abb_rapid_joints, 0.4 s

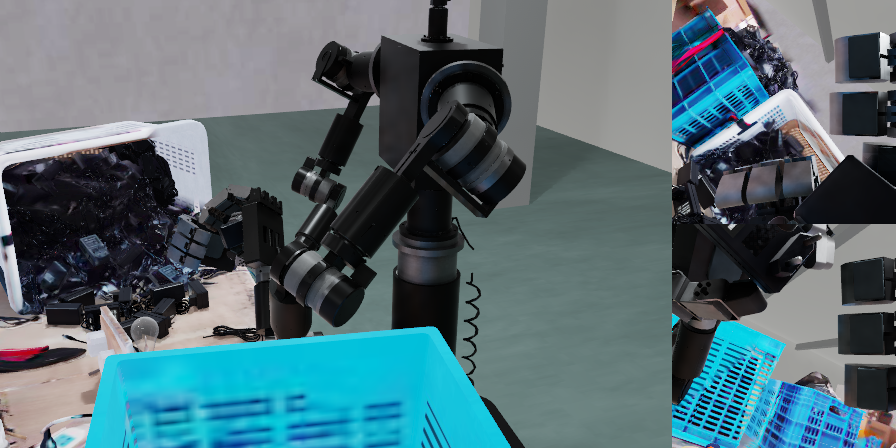R joints 117 -83 -136 -36 57 -64 61, 458 -5 311, -25 95 17, -93 -28 21, 40, tips -112 -65 131, -108 -111 133, -83 -128 132, -60 -147 125. L joints -129 -58 -143 -63 -48 -108 60, 440 57 324, 75 -53 -39, 35 -18 92, 34, tips -108 63 133, -117 122 130, -77 121 128, -54 140 121. Torso joints 59. Base. Camera 514 1534 887, -19 -92 -34, -98 20 0
T_ROB_R: MoveAbsJ [117.1,-83.3,-136.3,-35.9,56.6,-63.8,60.7], vmax, fine, tool0;
T_ROB_R: g_MoveTo 39.8;
T_ROB_R: Set_thumb [-111.6,-64.8,130.9];
T_ROB_R: Set_index [-107.6,-110.6,133.4];
T_ROB_R: Set_middle [-82.9,-128.4,132.2];
T_ROB_R: Set_ring [-60.1,-147.4,124.7];
T_ROB_L: MoveAbsJ [-129.3,-57.6,-142.9,-63.3,-48.3,-108.3,59.6], vmax, fine, tool0;
T_ROB_L: g_MoveTo 34.2;
T_ROB_L: Set_thumb [-108.4,62.6,133.4];
T_ROB_L: Set_index [-116.9,122.4,130.4];
T_ROB_L: Set_middle [-76.8,121.4,128.3];
T_ROB_L: Set_ring [-54.2,140.1,121.2];
Set_torso [58.9];
Set_base [0.0,0.0,0.0];

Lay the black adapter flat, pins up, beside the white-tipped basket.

T_ROB_R: MoveAbsJ [118.3,-85.5,-136.5,-33.5,56.4,-64.3,60.6], vmax, fine, tool0;
T_ROB_R: g_MoveTo 38.8;
T_ROB_R: Set_thumb [-111.6,-65.4,130.4];
T_ROB_R: Set_index [-107.7,-110.8,133.6];
T_ROB_R: Set_middle [-83.1,-128.7,132.2];
T_ROB_R: Set_ring [-60.1,-147.5,124.7];
T_ROB_L: g_MoveTo 33.4;
T_ROB_L: Set_thumb [-108.4,62.5,133.5];
T_ROB_L: Set_middle [-76.8,121.2,128.3];
T_ROB_L: Set_ring [-54.1,140.0,121.2];
